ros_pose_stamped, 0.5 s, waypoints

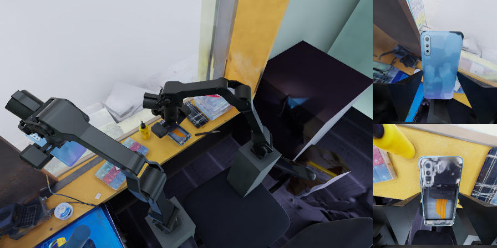R 299 26 81, 5 -1 -100, 18 -98 2, 71. L 316 413 332, 50 22 -84, 41 -91 0, 72. Camera -184 313 903, 46 -35 -82, -60 -80 0
right_pose: {position: {x: 0.2991, y: 0.0260, z: 0.0807}, orientation: {x: 0.996, y: 0.089, z: 0.025, w: 0.007}}
right_gripper: {position: 0.0710}
left_pose: {position: {x: 0.3160, y: 0.4130, z: 0.3322}, orientation: {x: -0.937, y: -0.200, z: -0.279, w: 0.060}}
left_gripper: {position: 0.0720}

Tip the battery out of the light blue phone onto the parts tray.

right_pose: {position: {x: 0.3219, y: 0.0230, z: 0.0217}, orientation: {x: 0.997, y: 0.081, z: 0.012, w: 0.014}}
right_gripper: {position: 0.0601}
left_pose: {position: {x: 0.3160, y: 0.4128, z: 0.3324}, orientation: {x: -0.937, y: -0.200, z: -0.280, w: 0.059}}
left_gripper: {position: 0.0690}
